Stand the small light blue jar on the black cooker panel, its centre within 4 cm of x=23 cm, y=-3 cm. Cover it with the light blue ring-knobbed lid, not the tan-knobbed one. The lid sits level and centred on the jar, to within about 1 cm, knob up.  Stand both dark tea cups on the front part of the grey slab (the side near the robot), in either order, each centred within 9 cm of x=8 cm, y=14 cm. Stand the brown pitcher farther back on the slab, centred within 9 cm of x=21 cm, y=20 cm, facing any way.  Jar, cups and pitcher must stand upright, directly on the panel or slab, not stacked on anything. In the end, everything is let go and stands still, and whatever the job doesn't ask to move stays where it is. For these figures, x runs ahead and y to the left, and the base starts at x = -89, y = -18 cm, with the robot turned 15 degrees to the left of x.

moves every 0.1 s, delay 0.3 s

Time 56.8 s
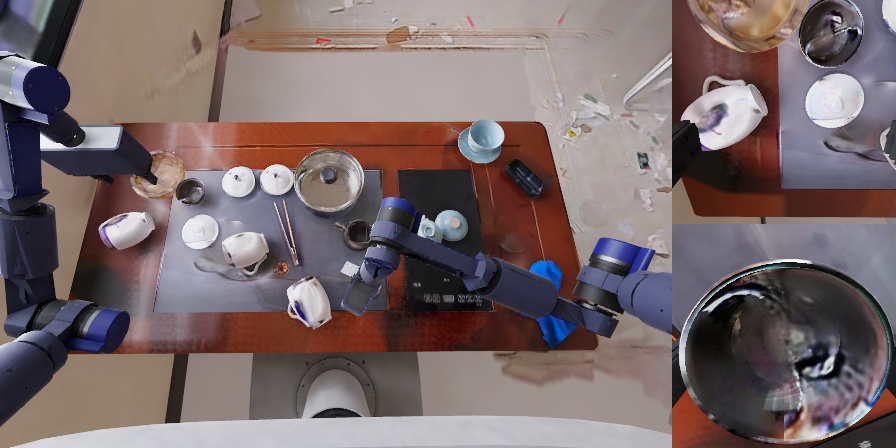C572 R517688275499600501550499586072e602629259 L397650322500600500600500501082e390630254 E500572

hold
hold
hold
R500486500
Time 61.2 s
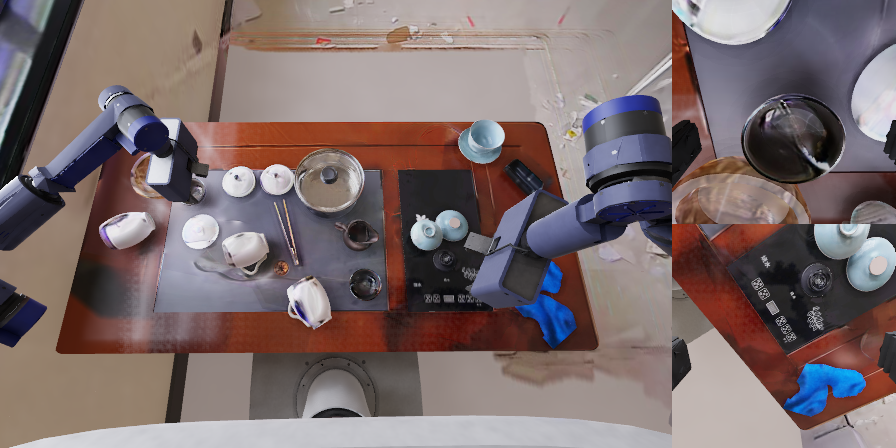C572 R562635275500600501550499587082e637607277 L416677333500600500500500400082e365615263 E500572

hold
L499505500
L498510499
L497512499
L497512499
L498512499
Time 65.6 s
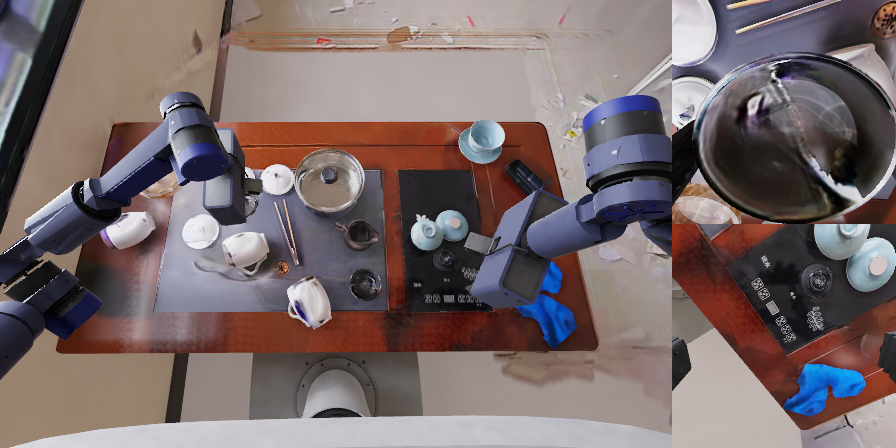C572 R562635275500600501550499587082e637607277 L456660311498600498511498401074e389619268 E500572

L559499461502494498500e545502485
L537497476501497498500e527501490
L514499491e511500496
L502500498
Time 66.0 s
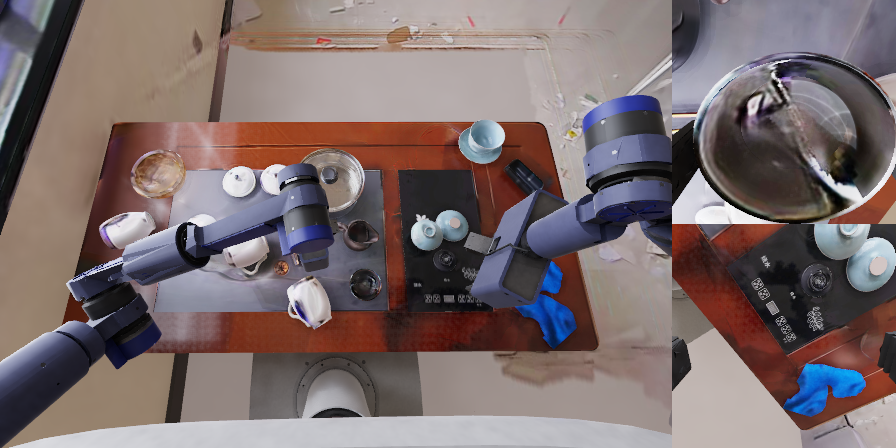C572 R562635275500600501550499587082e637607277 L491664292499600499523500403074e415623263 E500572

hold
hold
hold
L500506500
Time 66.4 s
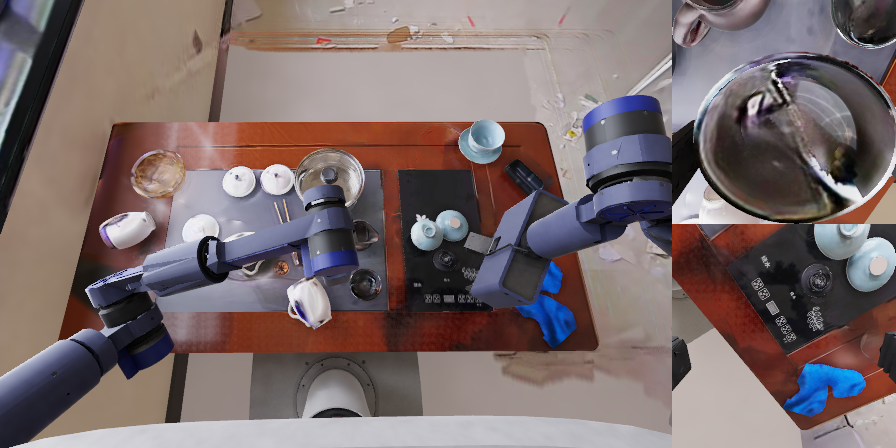C572 R562635275500600501550499587082e637607277 L497664287500600500525500403074e420623260 E500572

L500512500
L500508500
L500508500
L500512500
L500508500
L500508500
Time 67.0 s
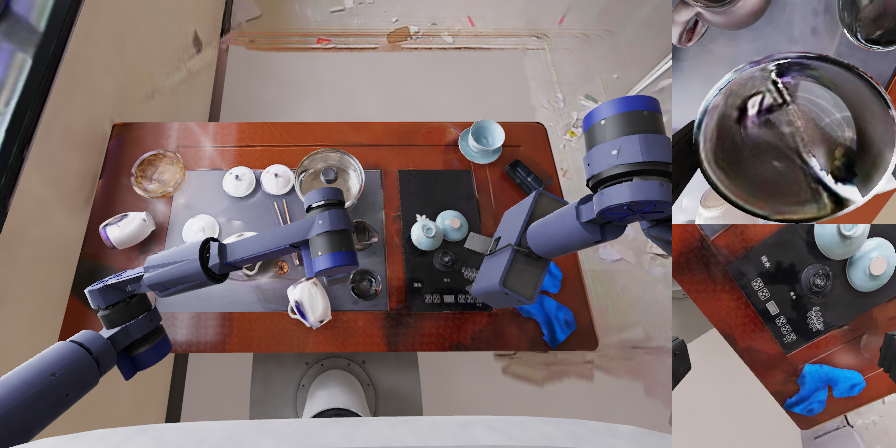C572 R562635275500600501550499587082e637607277 L497667288500600500526500403074e420624260 E500572

L500512500
L499508499
L500508499
L500513500
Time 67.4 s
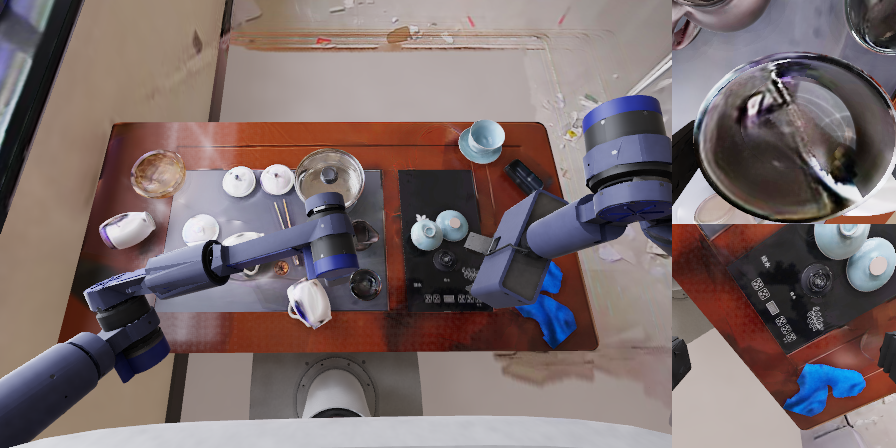C572 R562635275500600501550499587082e637607277 L497671288501600500526500403074e419624259 E500572

L499508500
L500508500
L500512500
L500508500
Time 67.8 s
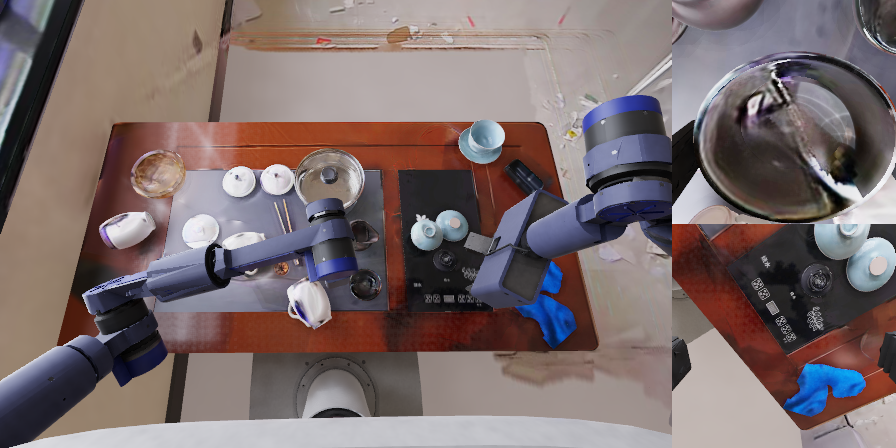C572 R562635275500600501550499587082e637607277 L497676288500600500526500403074e418625258 E500572

L500508499
L500512499
L499508500
L499508500
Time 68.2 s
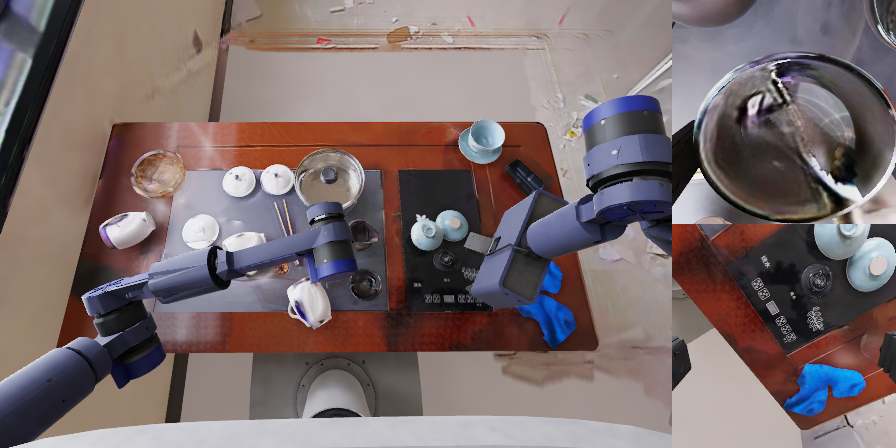C572 R562635275500600501550499587082e637607277 L497680288501600500526500403074e418626257 E500572

L500512500
L500508499
L500508500
L500512500
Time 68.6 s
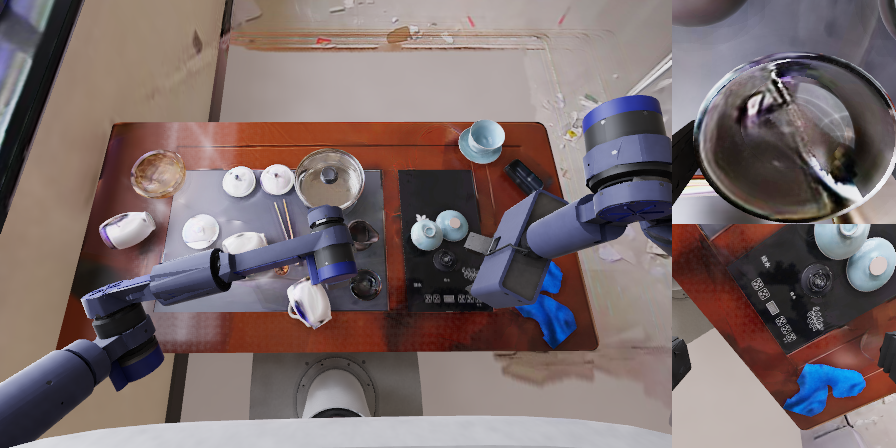C572 R562635275500600501550499587082e637607277 L497683288501600500526500403074e417626256 E500572

L500508500
L500504500
L500505500
L500503500500501500514
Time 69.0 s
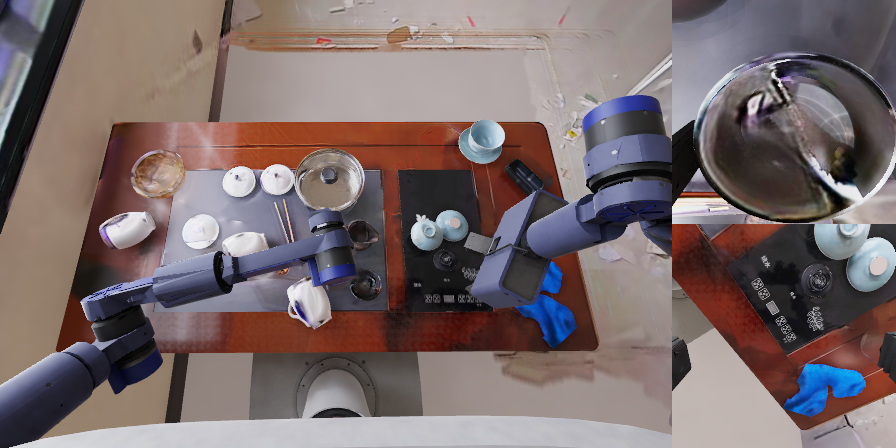C572 R562635275500600501550499587082e637607277 L497687288500600500526500403074e417627256 E500572

L500501499500501500509
hold
hold
hold
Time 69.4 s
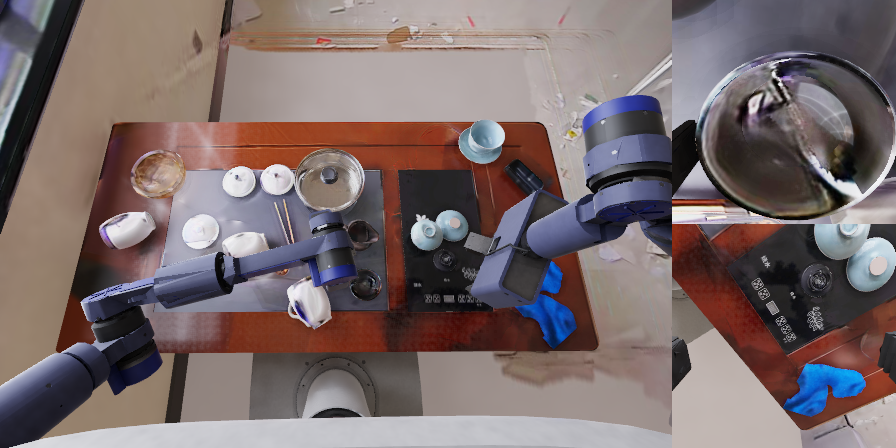C572 R562635275500600501550499587082e637607277 L497689288500600500525500403082e417627255 E500572

hold
L500490500
L500480500
L500463500
L500449501
L487454501
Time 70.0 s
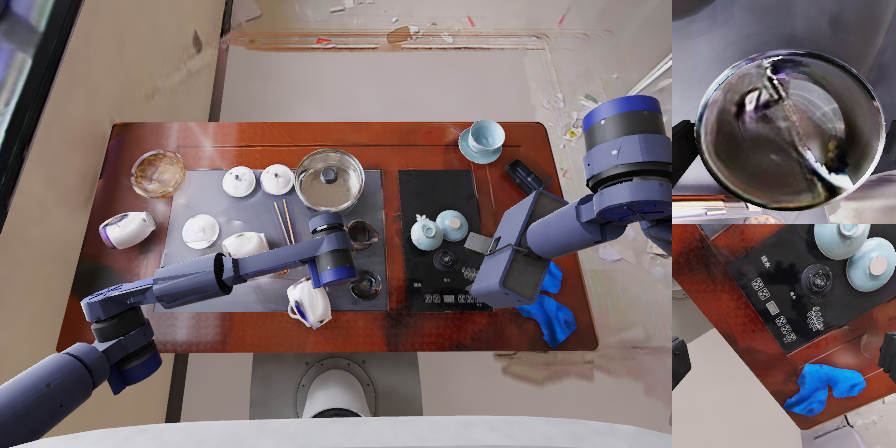C572 R562635275500600501550499587082e637607277 L497687287500600500525500403082e417627256 E500572

L472463500
L466466501
L467466501
L467466501
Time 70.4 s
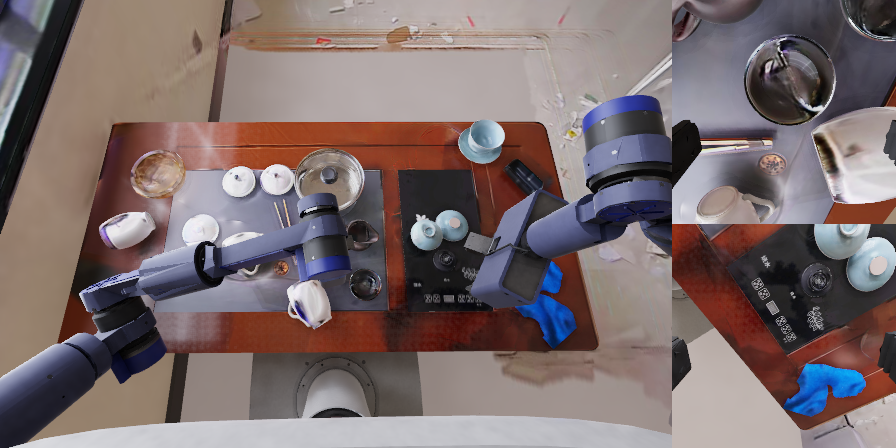C572 R562635275500600501550499587082e637607277 L493668287501600500524500403082e416625259 E500572

L467466500
L468467500e480491517
L468466501e477487521
L466465502
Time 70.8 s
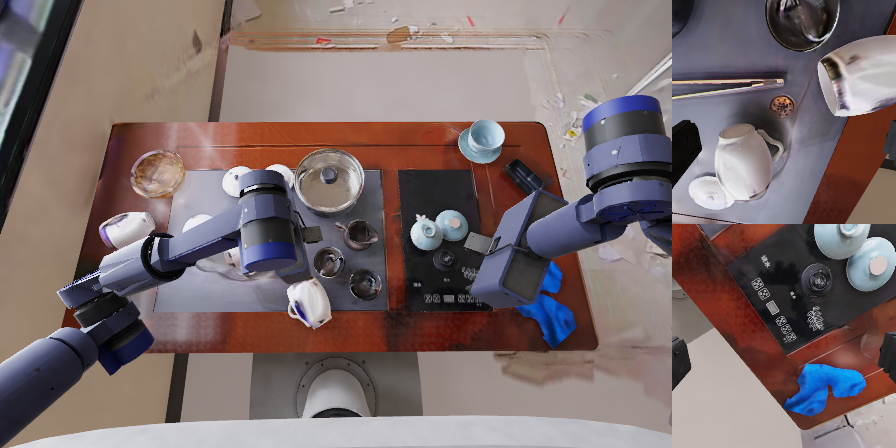C572 R562635275500600501550499587082e637607277 L479653287501600500524500403082e409625262 E500572

L467465501
L468466501e480484521
L468466501e471476528
L466465502
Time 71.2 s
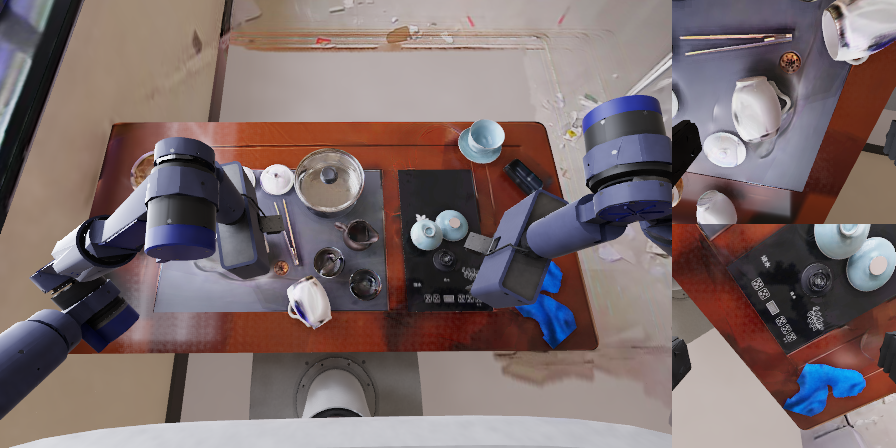C572 R562635275500600501550499587082e637607277 L462636287500600500524500403082e399619269 E500572

L466466502
L467465502e462462528
L467465502e462459525
L480480502
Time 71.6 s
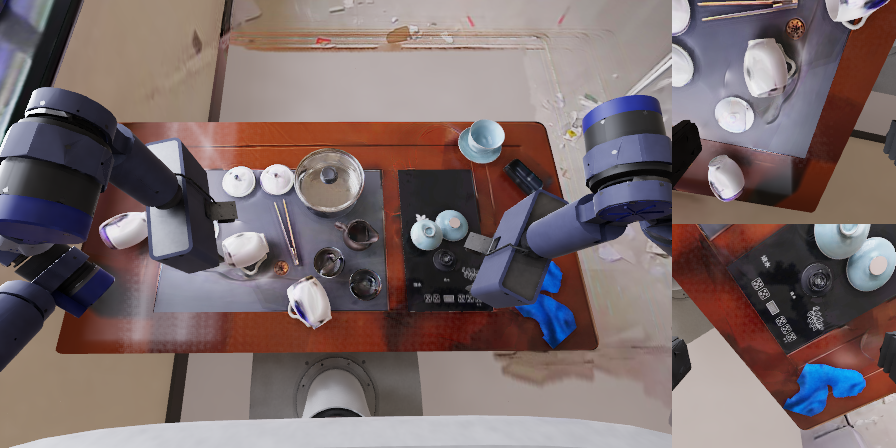C572 R562635275500600501550499587082e637607277 L448621286501600499525499403082e388610278 E500572

L495495501
hold
hold
hold
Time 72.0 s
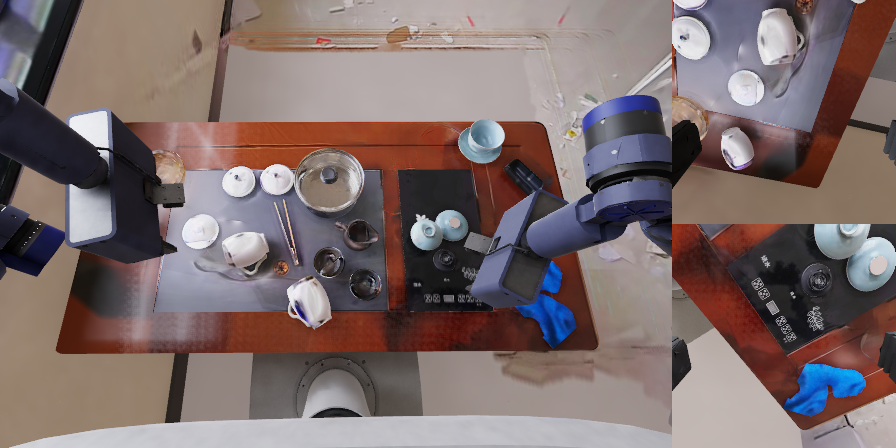C572 R562635275500600501550499587082e637607277 L439612287500600501525501403082e378600285 E500572

hold
hold
hold
hold
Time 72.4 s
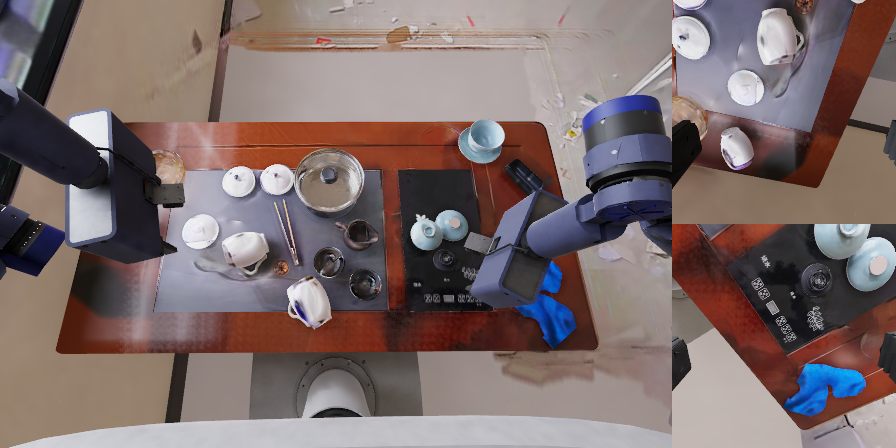C572 R562635275500600501550499587082e637607277 L439612287500600501525501403082e378600285 E500572

hold
hold
hold
hold
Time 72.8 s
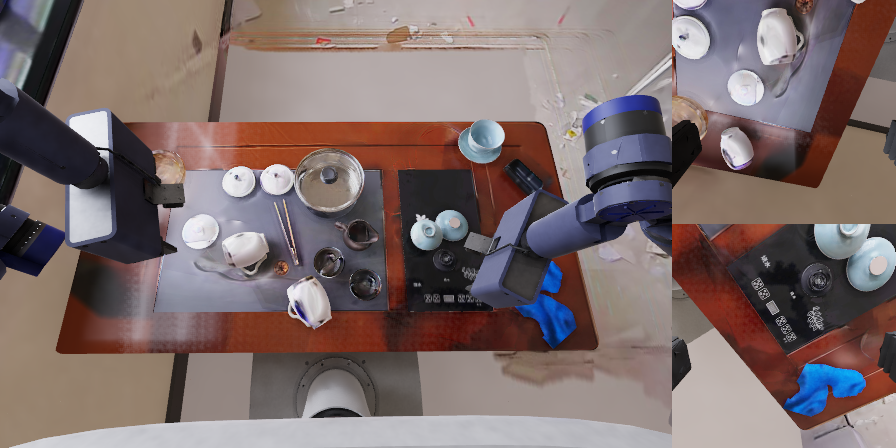C572 R562635275500600501550499587082e637607277 L439612287500600501525501403082e378600285 E500572

hold
hold
hold
hold
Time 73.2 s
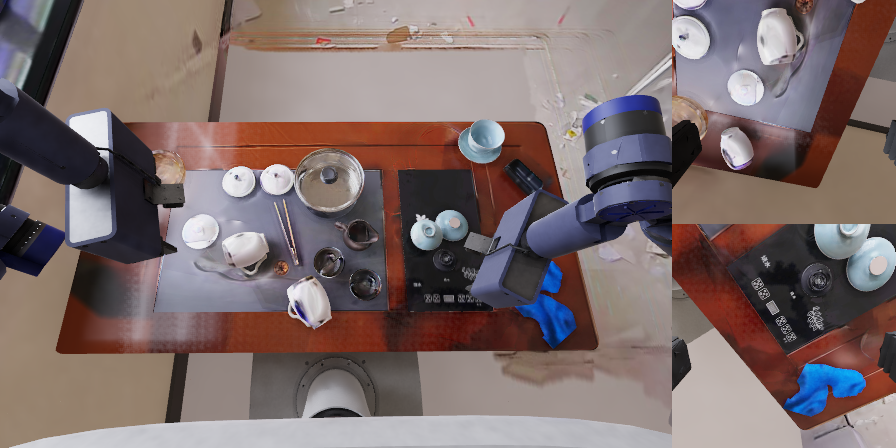C572 R562635275500600501550499587082e637607277 L439612287500600501525501403082e378600285 E500572

done
